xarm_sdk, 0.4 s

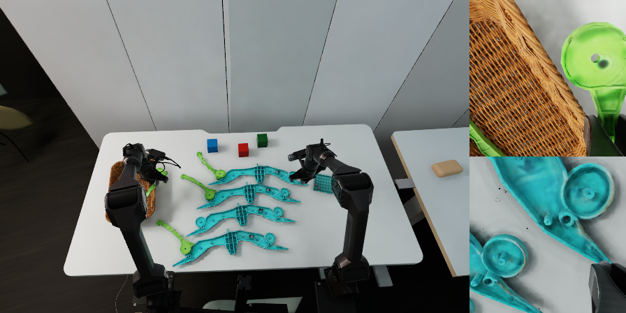R 405 -274 49, -2 1 -100, 30 -96 -1, 9. L 406 368 114, -2 -4 -100, -44 -90 5, 14. Camera -147 49 1095, 56 -2 -83, -6 -100 -2
right.set_servo_cartesian([405.0, -273.9, 48.7, -179.3, 1.0, 17.2])
right.set_gripper_position(73)
left.set_servo_cartesian([406.0, 368.3, 113.7, 177.4, -0.2, -26.2])
left.set_gripper_position(122)

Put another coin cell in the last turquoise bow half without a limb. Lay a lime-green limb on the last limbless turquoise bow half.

right.set_servo_cartesian([388.9, -227.5, 54.1, -179.8, 0.2, 30.5])
right.set_gripper_position(0)
left.set_servo_cartesian([382.1, 339.8, 121.4, 177.7, 0.5, -46.6])
left.set_gripper_position(0)
